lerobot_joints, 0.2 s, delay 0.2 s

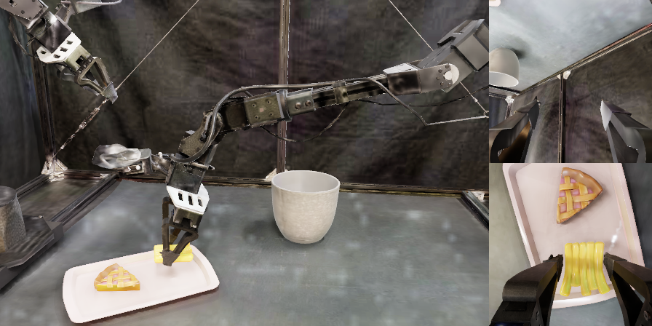R joints -3 46 -32 9 53 -24, 6 157 52, -12 37 -92, 96 29 -1, 43. L joints 39 -56 46 7 55 -10, 163 311 270, 50 -49 -72, 71 71 0, 63. Camera -573 -47 392, 94 13 -31, 14 -99 0
{"right_j1.pos": -3.0, "right_j2.pos": 46.3, "right_j3.pos": -31.5, "right_j4.pos": 9.0, "right_j5.pos": 53.4, "right_j6.pos": -24.1, "right_grip.pos": 68, "left_j1.pos": 39.5, "left_j2.pos": -55.8, "left_j3.pos": 46.0, "left_j4.pos": 6.6, "left_j5.pos": 55.4, "left_j6.pos": -9.8, "left_grip.pos": 100}

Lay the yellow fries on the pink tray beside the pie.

{"right_j1.pos": -3.7, "right_j2.pos": 47.9, "right_j3.pos": -31.3, "right_j4.pos": 10.4, "right_j5.pos": 50.9, "right_j6.pos": -26.6, "right_grip.pos": 0, "left_j1.pos": 39.5, "left_j2.pos": -55.8, "left_j3.pos": 46.0, "left_j4.pos": 6.6, "left_j5.pos": 55.4, "left_j6.pos": -9.8, "left_grip.pos": 100}
